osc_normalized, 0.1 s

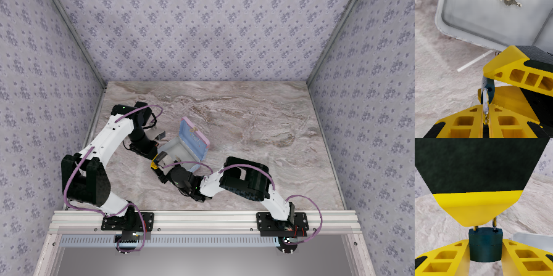R 219 200 101, 65 75 -14, 76 -65 1, 24. L 221 216 136, -16 -18 -97, -45 -86 23, 4. Camera -164 -8 945, 50 0 -86, 0 -100 0

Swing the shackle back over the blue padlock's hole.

[0.000, 0.000, 0.000, 0.000, 0.000, 0.000, 0.59, 0.000, 0.000, 0.000, 0.002, -0.001, 0.007, 1.00]
